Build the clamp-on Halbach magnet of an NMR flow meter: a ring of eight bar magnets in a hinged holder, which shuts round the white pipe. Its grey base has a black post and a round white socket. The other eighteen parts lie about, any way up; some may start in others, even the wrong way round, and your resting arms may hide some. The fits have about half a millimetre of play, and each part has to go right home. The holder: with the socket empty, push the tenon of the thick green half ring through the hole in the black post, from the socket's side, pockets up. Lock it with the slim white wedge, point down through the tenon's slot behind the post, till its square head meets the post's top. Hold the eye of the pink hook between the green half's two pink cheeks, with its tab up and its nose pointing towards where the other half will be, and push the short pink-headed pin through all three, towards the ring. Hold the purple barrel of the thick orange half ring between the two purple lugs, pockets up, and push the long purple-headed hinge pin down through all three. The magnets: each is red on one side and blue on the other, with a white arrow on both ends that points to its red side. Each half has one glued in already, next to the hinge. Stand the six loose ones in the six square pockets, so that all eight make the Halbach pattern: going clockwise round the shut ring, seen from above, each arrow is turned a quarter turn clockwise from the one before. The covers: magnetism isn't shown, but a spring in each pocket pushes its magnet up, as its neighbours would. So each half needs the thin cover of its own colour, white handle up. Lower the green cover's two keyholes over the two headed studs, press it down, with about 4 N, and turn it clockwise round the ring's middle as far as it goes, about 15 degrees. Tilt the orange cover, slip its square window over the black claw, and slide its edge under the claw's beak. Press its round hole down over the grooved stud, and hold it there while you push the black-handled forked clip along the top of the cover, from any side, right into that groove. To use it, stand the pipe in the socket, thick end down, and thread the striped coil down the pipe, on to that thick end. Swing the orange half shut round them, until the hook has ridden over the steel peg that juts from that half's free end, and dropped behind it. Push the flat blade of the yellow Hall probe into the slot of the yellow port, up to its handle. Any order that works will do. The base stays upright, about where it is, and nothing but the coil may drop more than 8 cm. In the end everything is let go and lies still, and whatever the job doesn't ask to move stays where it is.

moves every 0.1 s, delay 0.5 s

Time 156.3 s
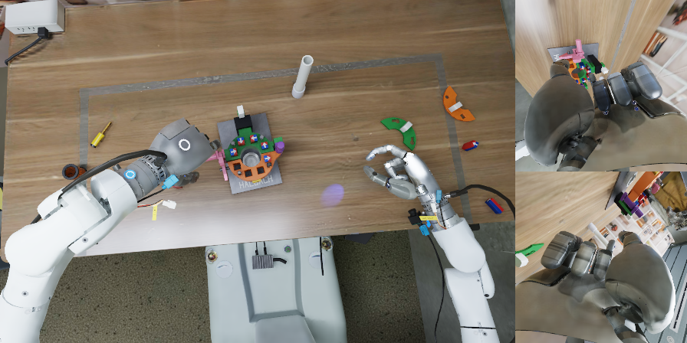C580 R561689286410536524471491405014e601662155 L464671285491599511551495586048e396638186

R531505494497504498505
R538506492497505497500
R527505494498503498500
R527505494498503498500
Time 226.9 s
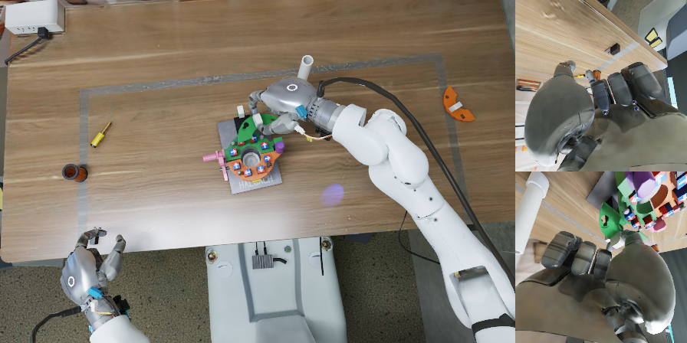C580 R496683311465594493533505406024e593651219 L405701246511586550404497526027e424649114

R497507498e501498502 L484507493499494500500
R497506498 L487506494500495500500
R497505498501499499490 L489505494500495500500e513506501
R498503499 L492505495500496500500e513506501
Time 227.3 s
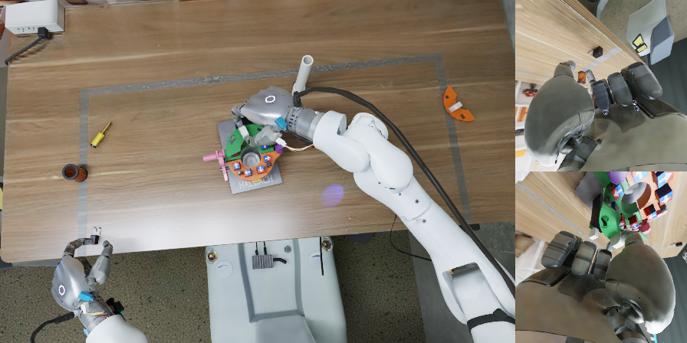C580 R487683304473596492543505410024e591650221 L395705241503586550401497512027e429652115

R498503500 L494505496500497499500
R498502500 L494505496499497499500
R498503500 L493504496499497500500
R498502499500499499490 L493504497500497500500
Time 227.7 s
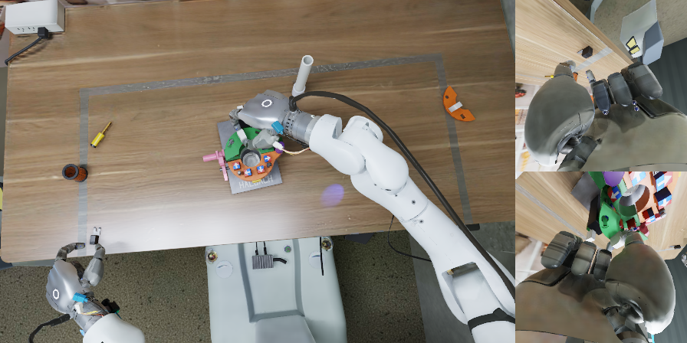C580 R486686303473596492544505410024e591650221 L390707240500587550400497506027e431653116

R498502499 L496504497
L498502498
hold
hold
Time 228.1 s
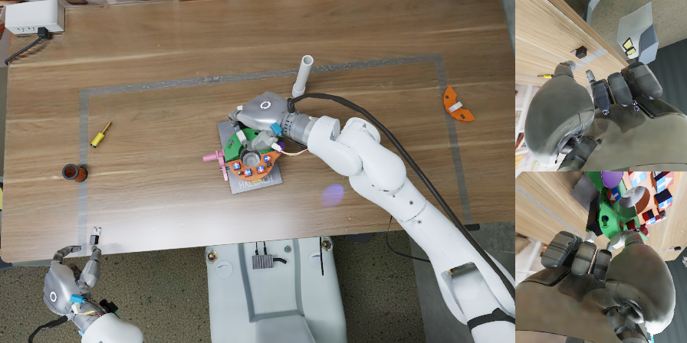C580 R486687303474596492544505410024e591651221 L387708238498587550400497501027e434655116

hold
hold
hold
hold
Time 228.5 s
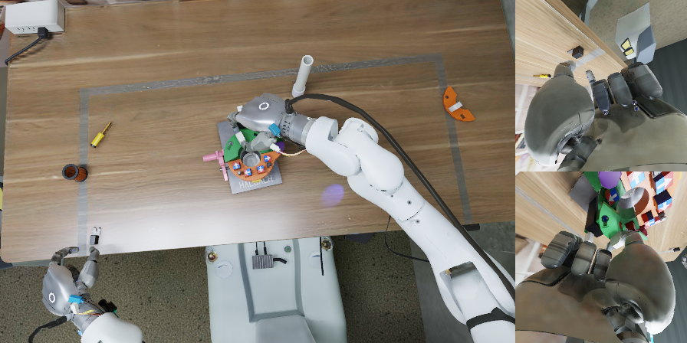C580 R485688303475596492545504411024e591651221 L386709238497587550400497499027e435656117

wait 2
R503501501500501500490
R505503501500503499490
R506503501500504499490
R502502500
R500502501
R500502502
R500501502
R500501501
R501500501
R501500500
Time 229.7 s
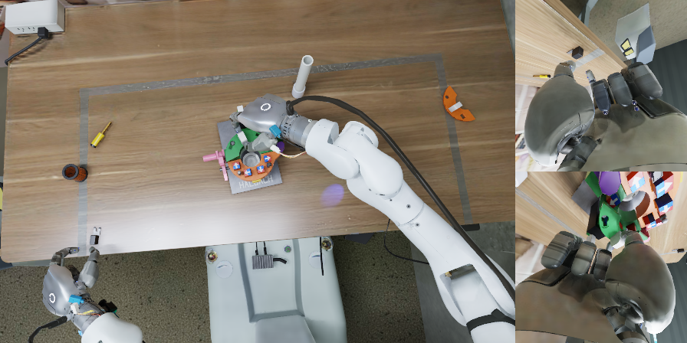C580 R487689303475597493542504409024e591651220 L386709238497587550400497499027e435656116

R501501499
hold
R500501500
hold
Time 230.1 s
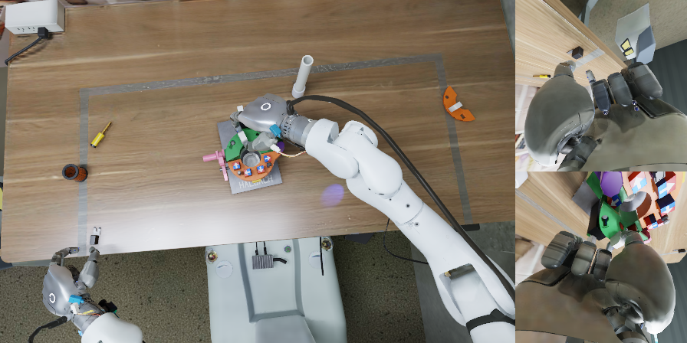C580 R487689303475597493542504409024e591651220 L386709238497587550400497499027e435656116

R500501502
hold
R501501500
R500502500
R500503500
R500505500
R500506499
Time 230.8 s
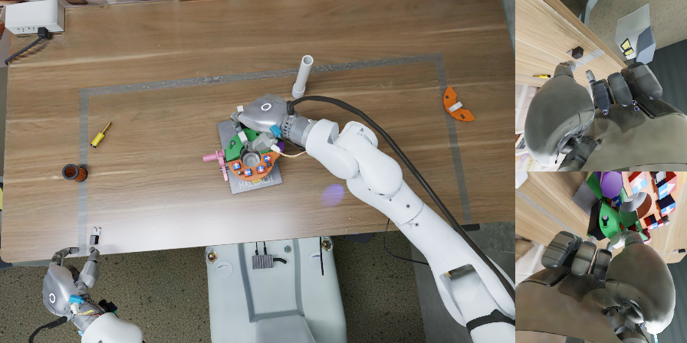C580 R487690304475597493542504409024e591651220 L386709238497587550400497499027e435656116

R500507500
R500507500
R500505500
R501503500
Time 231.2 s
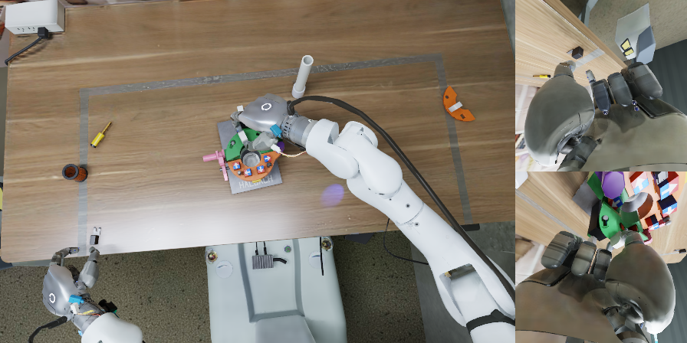C580 R487690304475597493542504409024e591651220 L386709238497587550400497499027e435656116

R501503500
R501503500
R501502500
R501502500
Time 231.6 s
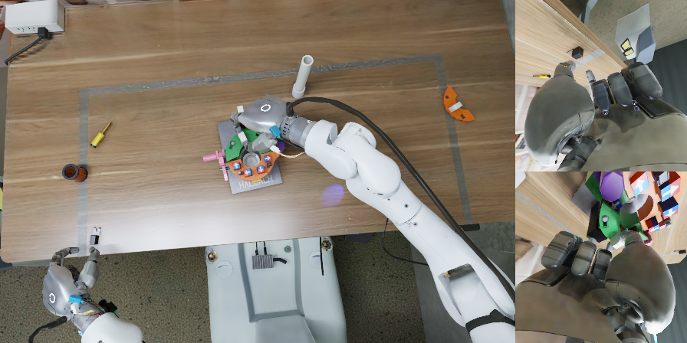C580 R487691304475597493542504409024e591652220 L386709238497587550400497499027e435656116

R500502500
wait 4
R501502500500501500490
R502503500500503500490
R502502500500505500490
R503502500499506500490
R504502500499506500490
R504501500500506500490
R504501501500506500490
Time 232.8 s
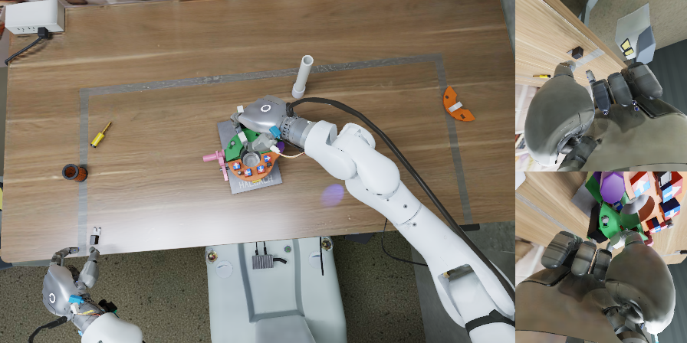C580 R487692304475597494541505409024e590652219 L386709238497587550400497499027e435656116

R505502501499506500490
R505502501499507499490
R506502501499507499490
R505502501500507500490
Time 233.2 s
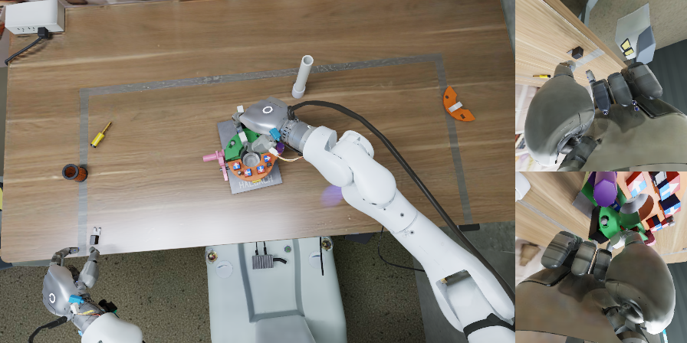C580 R487692304474596496533505406024e590654217 L386709238497587550400497499027e435656116

R504502500500506500490
R504502500499506500490
R504502500499506500490
R504502500500506500490
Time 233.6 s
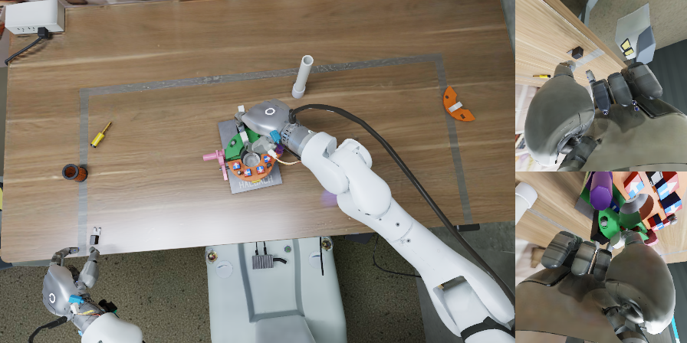C580 R488692304474596498525504403024e589656214 L386709238497587550400497499027e435656116

R504502500500506500490
R503502500499503499490
R502502500
R502502501
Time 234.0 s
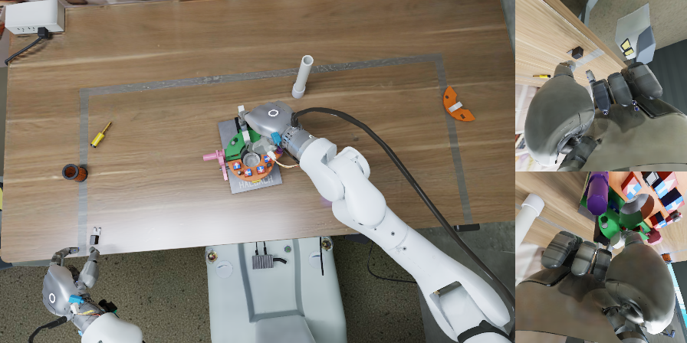C580 R489692305473596500517504401024e588658212 L386709238497587550400497499027e435656116

R502502501
R503502500
R502501500
R502501500
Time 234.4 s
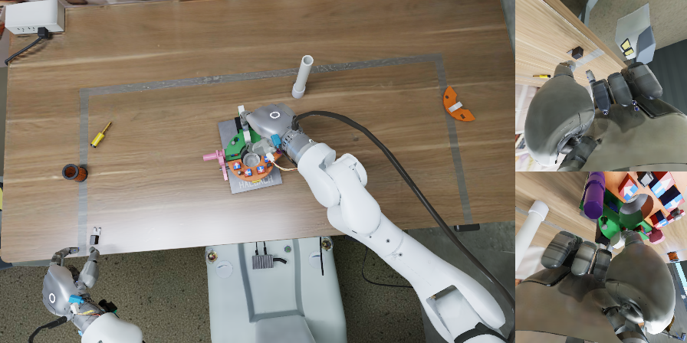C580 R489692304473596501512504401024e587659211 L386709238497587550400497499027e435656116

R502502500
R502499501500503500490
R502497501500505500490
R502496500500504500490
R501496500
R500494500500500500514
R500492501500500500513
R500493501500500501508
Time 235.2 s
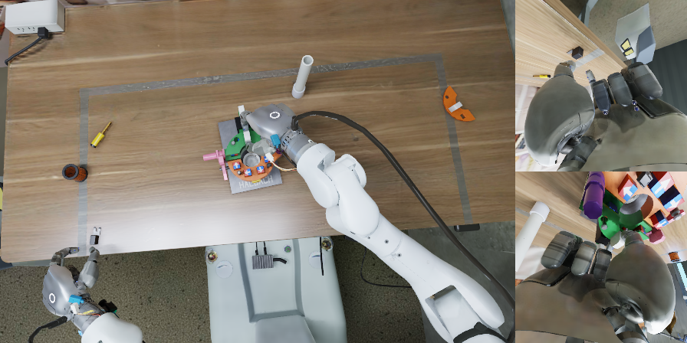C580 R490692304474596502509504401024e587659211 L386709238497587550400497499027e435656116

R499493501
R499494501
R498495501
R499496501
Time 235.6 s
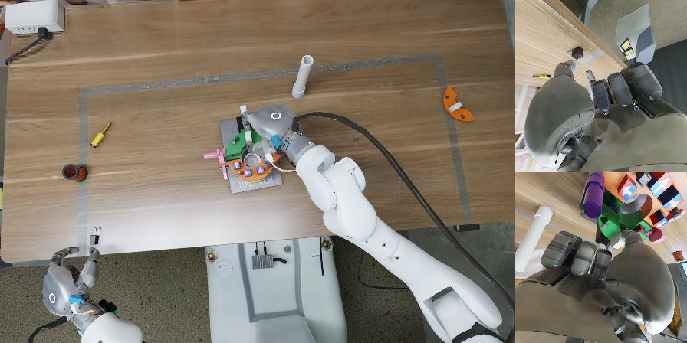C580 R490692304474597501508503400027e587659211 L386709238497587550400497499027e435656116

R499496501
R499496501
R499498501
hold
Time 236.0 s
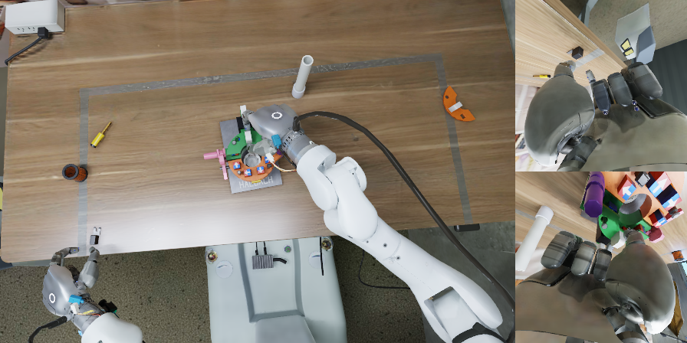C580 R490691304474597501508503400031e587659211 L386709238497587550400497499027e435656116

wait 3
R504484500
R509469500
R521471506499502501500
R531483510496504502500
R536493510495506501500
R536495510495506502507
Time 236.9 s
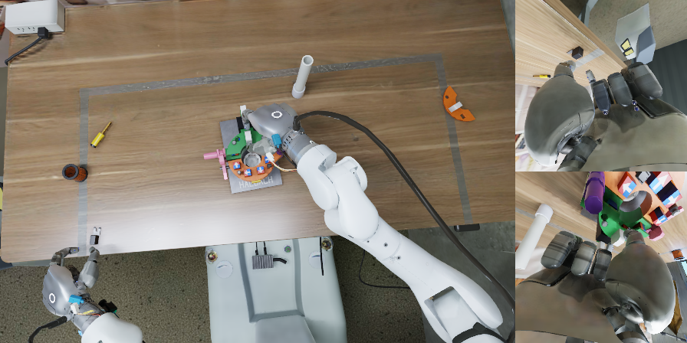C580 R491689304474596501508503400031e588658211 L386709238497587550400497499027e435656116

R536498509494506502507
R539499511494506502500
R525499508496504501500
R526501507497505501500
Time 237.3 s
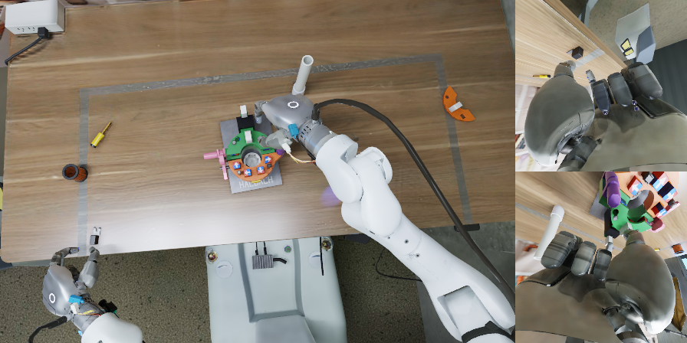C580 R501681307472596498504499400031e592656212 L386709238497587550400497499027e435656116

R530503506496506501500
R539503509496507501500
R525502506497505501500
R526504504498505501500
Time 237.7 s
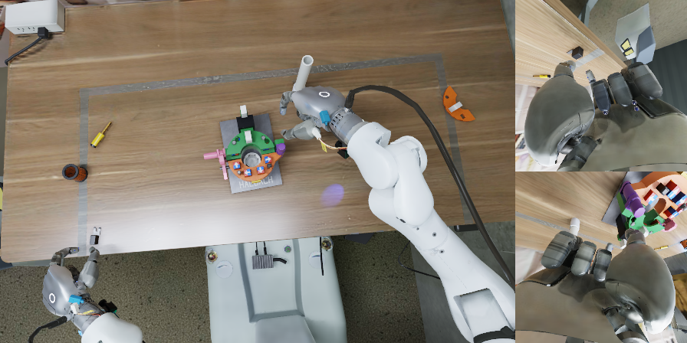C580 R514680310469595494497492400036e597654211 L386709238497587550400497499027e435656116

R530506503498506501500
R539506507499508501500
R525504505499506501500
R525506503500506501505
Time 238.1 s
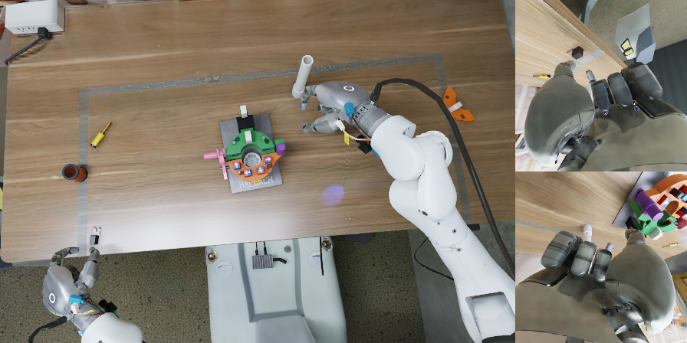C580 R525680313466594492489488401036e601653209 L386709238497587550400497499027e435656116

R530507503500507501505
R538510504500509500500e513498485
R525506503500506500500
R525508502501506500500
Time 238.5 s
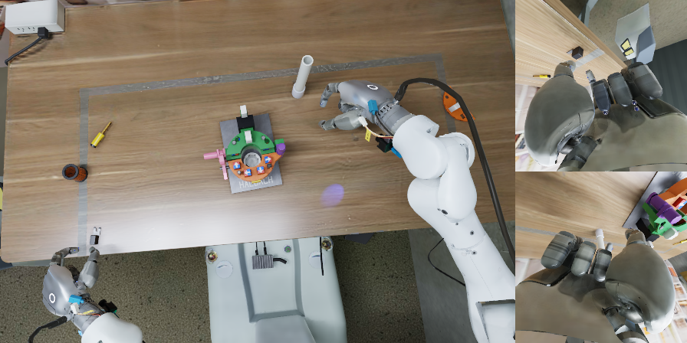C580 R536681315464593493482486403036e604653205 L386709238497587550400497499027e435656116

R529509503502508501500
R537511503502510500500
R525508501500506500500
R525508501501506500500
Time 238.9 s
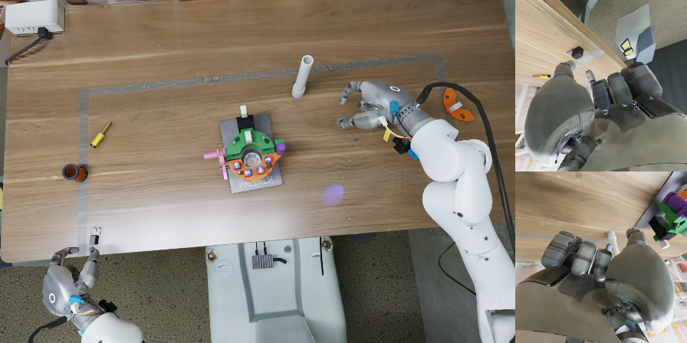C580 R547684316463593497473486405040e607653200 L386709238497587550400497499027e435656116

R531509502502508500500
R537513502502510500500
R524509501501506500500
R525509501501506500500
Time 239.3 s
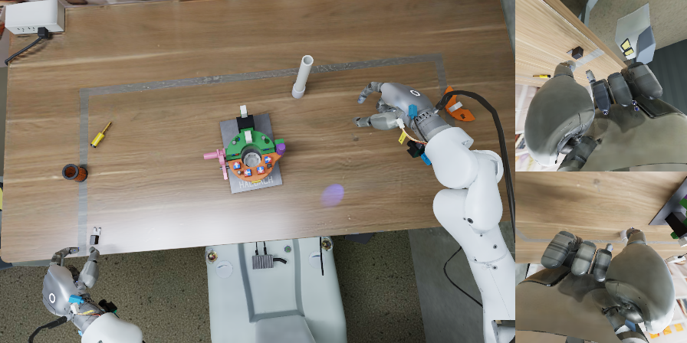C580 R558687317462593503464489408040e609654195 L386709238497587550400497499027e435656116

R531509503502508500500
R538513503502510501500
R524509501501506500500
R524509500500506500500e503499493
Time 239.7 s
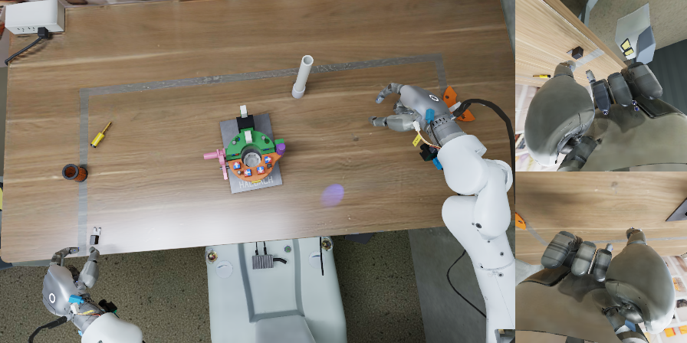C580 R569690318463592510455491411040e610655190 L386709238497587550400497499027e435656116

R530509502502508500500
R539512503502510500500
R524510500501506500500
R524509501501506500500
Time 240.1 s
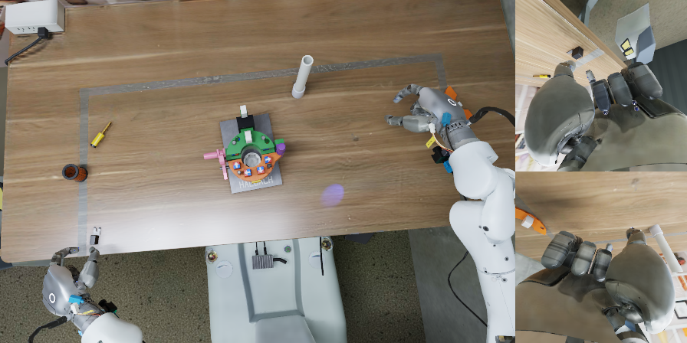C580 R581693319464592516446494416040e610656186 L386709238497587550400497499027e435656116

R529510502502507501500
R538512502502510501500
R525509501501506500500
R524508501501506500500
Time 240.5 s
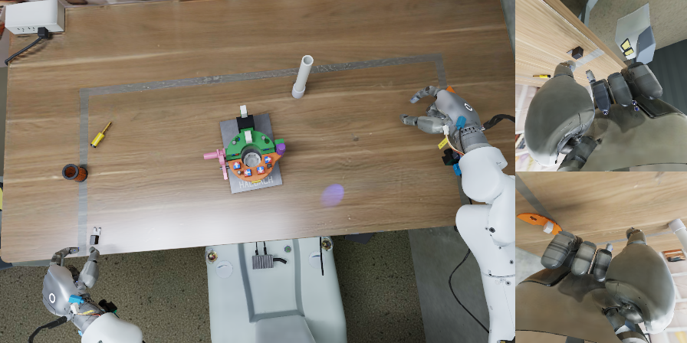C580 R592695320466591523438496422040e610657184 L386709238497587550400497499027e435656116

R530509502502508500500
R537512502502510500500
R523510501500506500500
R523509501501506500500
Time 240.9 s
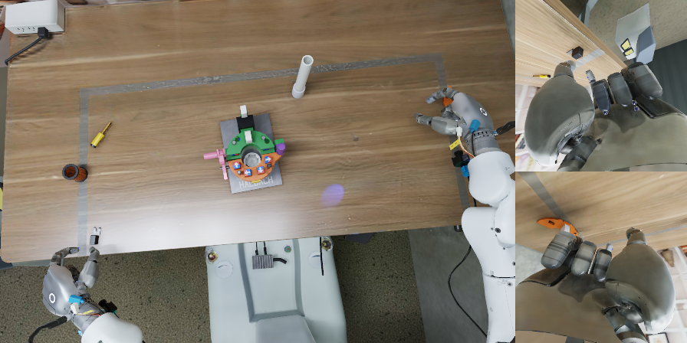C580 R603698322468590529430498428040e609658182 L386709238497587550400497499027e435656116

R530508503502508501500
R535511503502509501500e500500503
R524507502501506500500
R519506501501504499500
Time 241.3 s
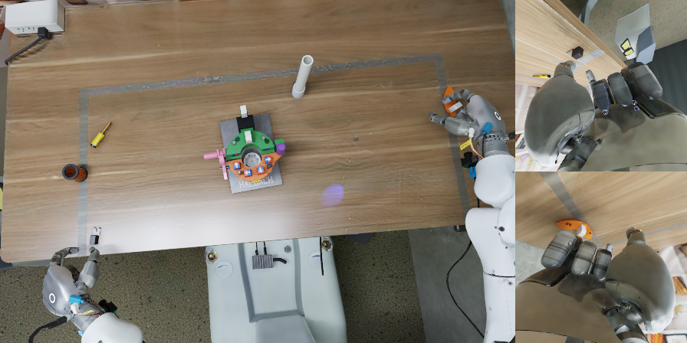C580 R614702322471589534423499436040e608659182 L386709238497587550400497499027e435656116

R518506502501504500500
R518507501501505501500
R514505501501504501500
R511504501500503500500
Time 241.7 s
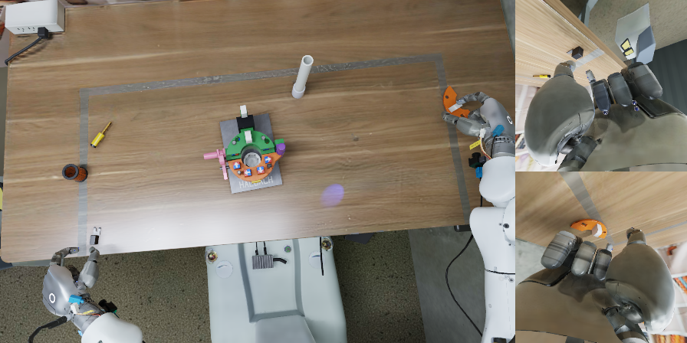C580 R625704324474588539417501444040e607659182 L386709238497587550400497499027e435656116

R509503501
R508502501500502500500
R508503500501502500500
R508502501501502500500
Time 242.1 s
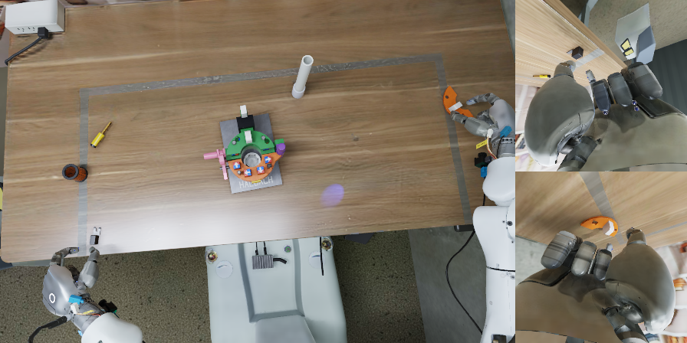C580 R631706324476587542414501448040e607659183 L386709238497587550400497499027e435656116

R507503500500502500500
R505502500
R502501500
hold
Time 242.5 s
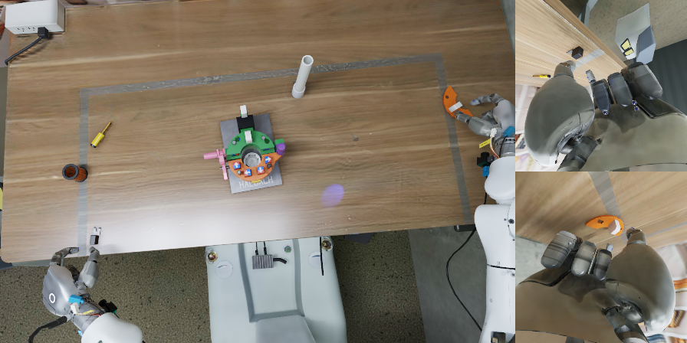C580 R634707325477587544413502451040e606659184 L386709238497587550400497499027e435656116

hold
hold
hold
L500510505500501500500
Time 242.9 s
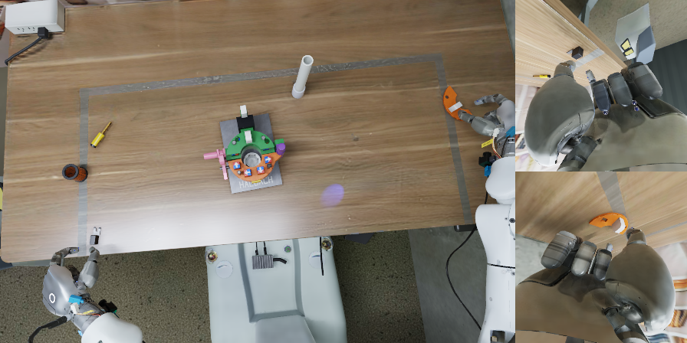C580 R636708325478587544412502452040e606659185 L386709238497587550400497499027e435656117

L500517509500502500500
L500519509
L500515507500502500500
L500512507
L500510506
L500507506
L501507505
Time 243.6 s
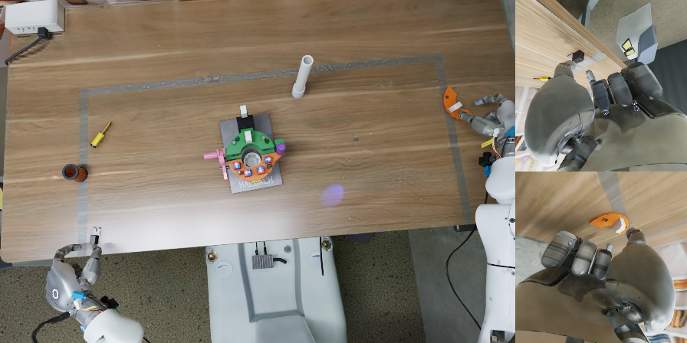C580 R636708325478587544412502452040e606659185 L386714240498587550400497501027e435657118

L501507505
L501505504
L501504504
L501503503
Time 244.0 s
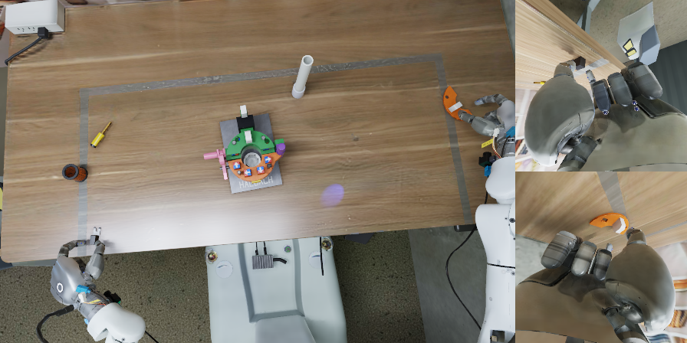C580 R636708325478587544412502452040e606659185 L386718242498587550400497502027e435658120

L502503503
L502502503
L501501502500500500471
L501500501500500500471
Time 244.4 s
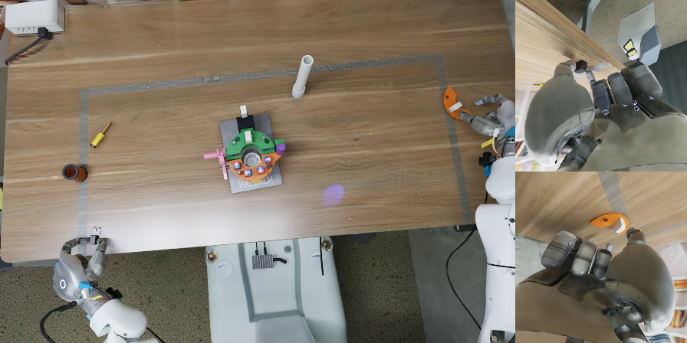C580 R636708325478587544412502452040e606659185 L385720243498587550400497502027e435659121

L501500501500500500491
L501500501500500500491
L501500501500500500491
hold
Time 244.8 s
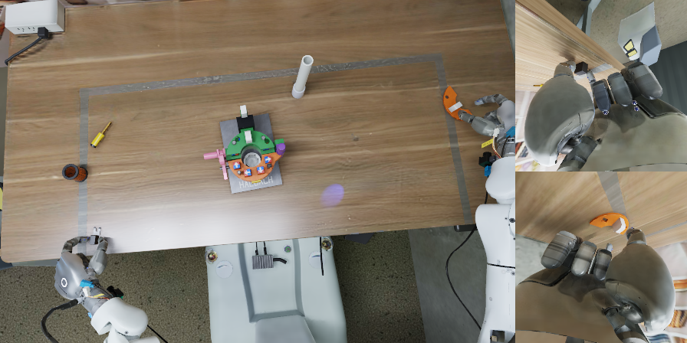C580 R636708325478587544412502452040e606659185 L386720243498587550400497502012e435659122

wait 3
R498509504501499500500
R497517508501498500500
R496519507500497501500
R496515506
R497512506
R497510505501499500500
R497508504
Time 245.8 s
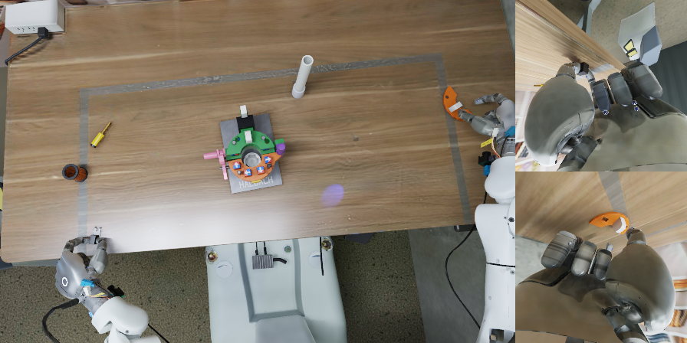C580 R636710326478587545413503451040e605659186 L386720244498587550400497502012e435659122

R498507503
R497506504
R497507504
R497507503
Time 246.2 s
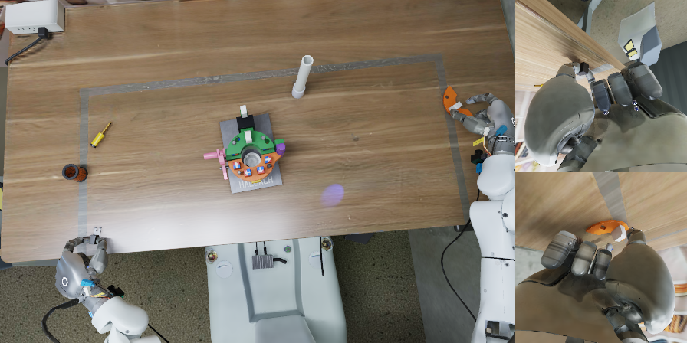C580 R635715329476586545414503449040e604659189 L386720244498587550400497502012e435659122

R498505502500499500468
R498502501500499500468
R499500500500500500487
R500500500500500500490
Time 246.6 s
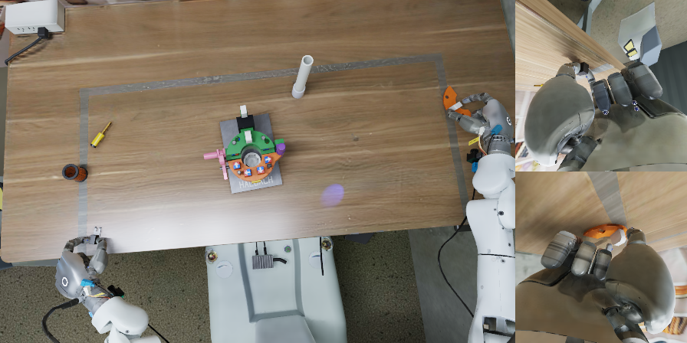C580 R634718330476586545414503449040e603659191 L386720244498587550400497502012e435659122

R500500500500500500490
R499500500500500500490
hold
hold
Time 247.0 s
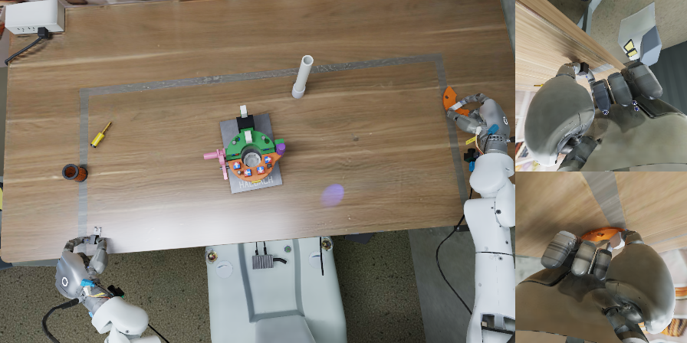C580 R634719330476586545414502449024e603660192 L386720244498587550400497502012e435659122

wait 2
R495488497500498500490 L505488502500503500491
R490476494500496500490 L511475504500505500491
R482476489500493500490 L522473510501509500491
R475484485500491500490 L531481514501512500491
R471492481500489500490 L536487514500513500491
R480495487500492500490 L526491509500509500491
R482493487500493500490 L526491509501510500491
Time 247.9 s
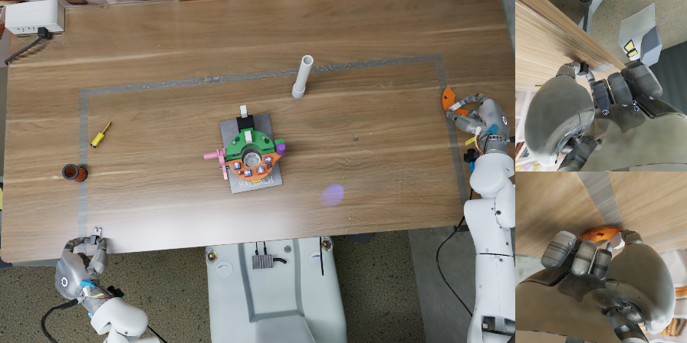C580 R631715329475586543415502447024e604659189 L387717244500587549400497505012e433658121

R476492484500491500490 L530490511501512500491
R470491481500489500490 L535488514501513500491
R480494487500493500490 L525491510500509500491
R481493487500493500490 L526491509500510499491
